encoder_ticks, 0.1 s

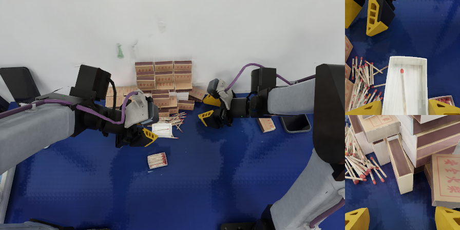R joints -6 111 48 -4 -57 -60, 352 -125 26, 29 82 -50, 93 -36 -6, 52. L joints -15 88 44 -23 51 60, 257 29 95, 4 -81 -58, -100 -6 2, 32. Camera 30 -2 604, 46 -4 -89, -4 -100 2
1985,3312,2589,2003,1397,1366,52,1878,3055,2551,1789,2627,2727,32

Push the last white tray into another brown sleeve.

1986,3284,2518,2234,1493,1582,52,1878,3055,2551,1789,2627,2727,26
